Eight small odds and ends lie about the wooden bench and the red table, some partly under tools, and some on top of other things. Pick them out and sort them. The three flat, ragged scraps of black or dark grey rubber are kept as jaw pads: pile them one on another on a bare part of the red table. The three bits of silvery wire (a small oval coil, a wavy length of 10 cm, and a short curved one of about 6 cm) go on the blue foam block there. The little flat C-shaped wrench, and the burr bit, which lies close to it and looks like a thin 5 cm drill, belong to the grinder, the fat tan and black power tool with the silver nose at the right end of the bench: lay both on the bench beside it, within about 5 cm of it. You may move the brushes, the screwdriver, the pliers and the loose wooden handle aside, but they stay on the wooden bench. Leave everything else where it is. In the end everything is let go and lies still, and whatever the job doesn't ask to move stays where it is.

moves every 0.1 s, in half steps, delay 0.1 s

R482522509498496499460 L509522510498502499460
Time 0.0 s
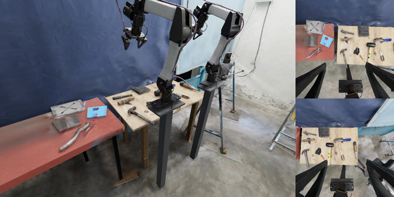C530 R588533561470587540580500560090 L476537474471589536578500562090

R461542518497492497460 L518546520495504497460
R445562529495490495475 L525564526492504494460
R457546526497494497495 L519542518497502497468
R456542530499496498500 L515536519500500500478
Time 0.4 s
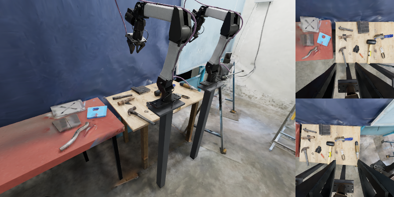C530 R583539562470589535577501564048 L479545477476591532581500559033

R454540531502496499500 L516542521500500500494
R443556534499492498500 L525558526498502499500
R454550529498494499500 L518542522
R454550531499494498500 L514542521498500501500
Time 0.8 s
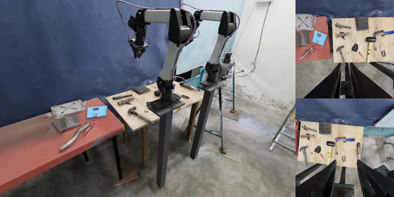C530 R576547566470590531574501567047 L483553480479593531582500557019

R452548531501494498500 L514546523498500501500
R442558532499492496500 L522562527495502497500
R453550527499494496500 L516550521
R455552526499494498500 L512552522495498497500
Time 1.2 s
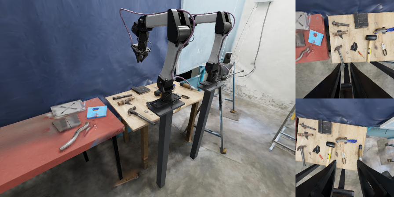C530 R569556569471591528571501571047 L486561484481594529584500554019

R453552527499494498500 L514556523495498497500
R446564531499492496500 L522570527493502496500
R455554524497492497500 L516558521495500495500
R455552524499492496500 L514556521495500497500
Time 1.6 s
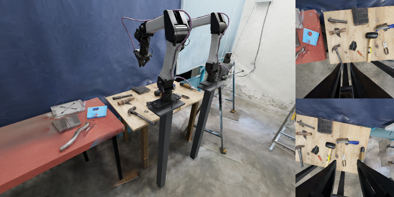C530 R562565573472593525568501573047 L489570487484595526585500552019

R451550525501490498500 L514558523495500497500
R442558530501488496500 L521570525493502496500
R451544527501490498500 L517558518493500496500
R452540529502490499500 L515558517495500497500
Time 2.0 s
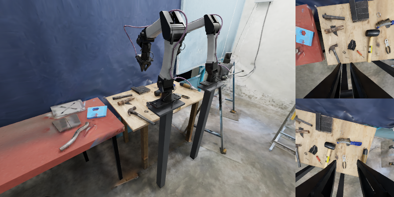C530 R556576575474595520565502576047 L492579491487596523586500550019

R448540532504490499500 L515560519496500499500
R439552535503486497500 L520574522493502498500
R449546526501488498500 L517560516493502496500
R454548522501488498500 L513558517493502498500
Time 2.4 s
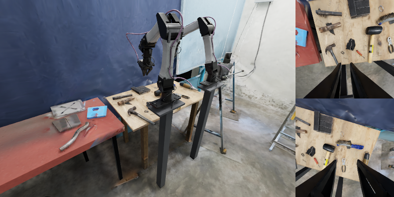C530 R549585579475595518561501579047 L495589494489597520588500548019

R453548525501488498500 L513560517493502498500
R444558531501488498500 L521574517491502496500
R452550523501488498500 L519564510491502496500
R457554517499488496500 L517562510493502496500
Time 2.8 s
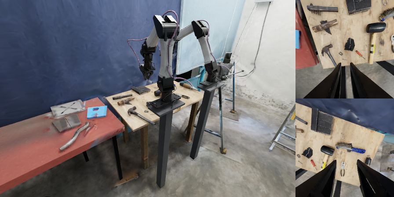C530 R543592582476596516558501582047 L497597497491598518589500546019

R456554520499488496500 L514564513493502498500
R447564526501486496500 L518576514491502496500
R459556517500488494500 L518564506491502496500
R464560512498488492500 L516562506493502496500
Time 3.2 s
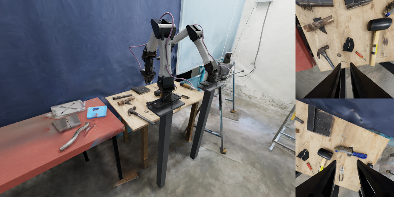C530 R537602586477596514554501584047 L500607500493599514590500544019

R464562513498488494500 L517564508493502496500
R459572519498486492500 L519578510490504494500
R471564510496488493500 L518564504491502496500
R472568505496488491500 L514560507493502496500
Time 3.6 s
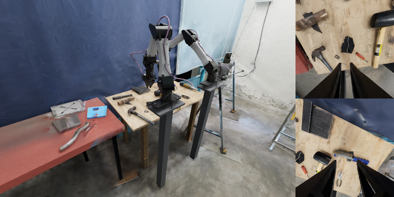C530 R531613589479597511549501587047 L502619501495599509591501541019

R474570503496488491500 L512558513495502497500
R469580508497486490500 L514572513493504496500
R479570499496488491500 L513558509493502496500
R486576495495488489500 L511554510493504496500
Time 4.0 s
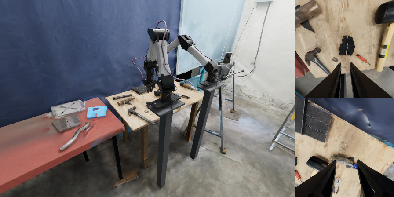C530 R526622592480597510545500589047 L503627502496600506592501540019

R488572495495488489500 L509550512495504497500
R485572500495488489500 L510554508493504496500
R494556491496490491500 L510540499493504496500
R501550487493492489500 L510536497493502496500
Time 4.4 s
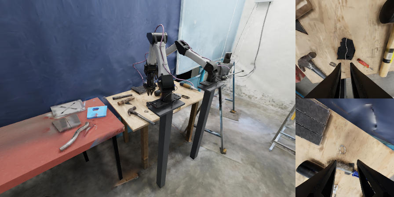C530 R523634594482598508540500592047 L504637504497600504592501538019

R502544485493492489500 L510532497495502495500
R499546490496492491500 L510534497495504495500
R502548485496492491500 L511534493493504496500
R508538481494494491500 L511524493493504496500
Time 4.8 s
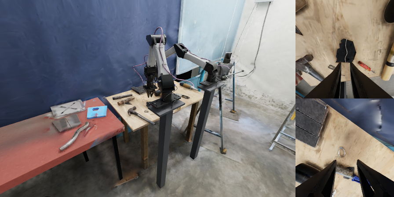C530 R522639594483598507538500593047 L504641505497600503592501538019

R504532484496494493500 L509520494495504495500
R503526489496494493500 L510520491495504495500
R501528489496494493500 L510522489493504496500
R503532487496494493500 L510526489493504496500
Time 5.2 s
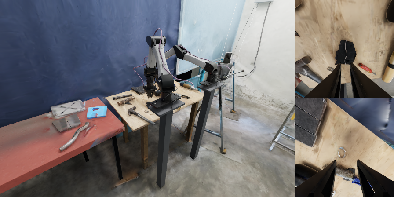C530 R522642594485599506536500593047 L504643505498600503593501537019

R508536483494494491500 L510524489493504496500
R508532481494496491500 L510520489493504496500
R506524484496496493500 L510514489493504496500
R506518484497496495500 L510510489493504496500
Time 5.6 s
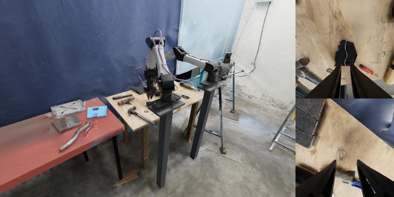C530 R522645594485599506535500594047 L504646505498600502593501537019

R506514484497496495500 L510508489493502496500
R506514484497498495500 L511510485493502496500
R506514484497498495500 L510510483493502496500
R506514484497498495500 L510508483493502496500
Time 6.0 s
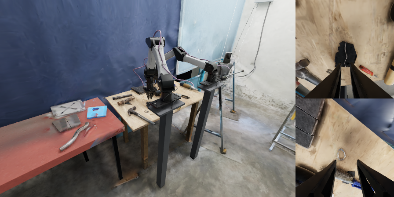C530 R521646594486599506535500594047 L504646506498600502593501537019

R507514486497498495500 L509506485493502498500
R508510492 L506502490
R509510496 L503502495
R507508496
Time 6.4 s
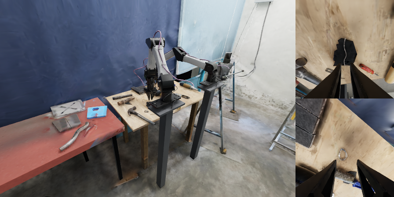C530 R521646593487599505534500594047 L505647504500600499593501536019

R504504499
hold
hold
hold
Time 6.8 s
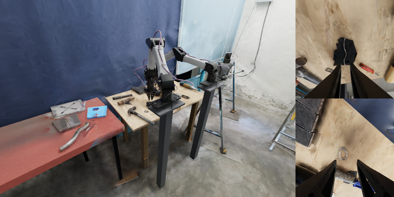C530 R522647592488599504533500594047 L505647504500600499593501536019

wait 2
R500516492499506498500 L504520499
R500530484499510496500 L507536496
R501536479497512495500 L510540497
R499542480497514495500 L505536503
R495536489499512496500 L501528512507498502500
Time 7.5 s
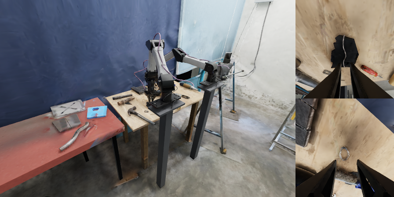C530 R523651590491600503536501593047 L507652502500600496594501535019

R490524501502512499500 L498524515507498502500
R486508510502510501500 L497522513507498502500
R486502510502508501500 L497518513506498500500
R487502507503506503500 L497516511506498500500
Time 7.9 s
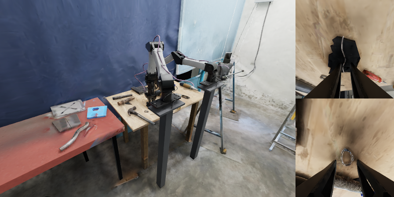C530 R524657588493600502539501592047 L507656502500600497594501534019

R492506502 L497518511
R494510500 L498518509
R494510500 L498512509
R494508500 L498508509
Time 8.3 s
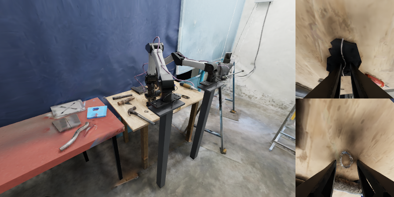C530 R523658589493600503541501591047 L507659503500600497594501534019

R494508500 L498508507
R496508499 L498508507
R496508499 L498508507
R496508499 L500508506
R496508499 L500508506
R496508499 L500506506
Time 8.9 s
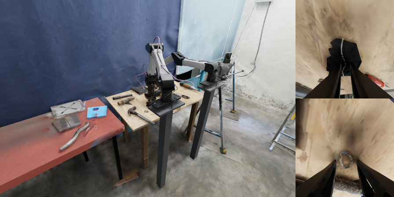C530 R523658589493600503542500591047 L507659503500600497594501534019

R496508501 L499506504
R498506501 L500506506
R499506498 L500506506
R501506498 L500506506
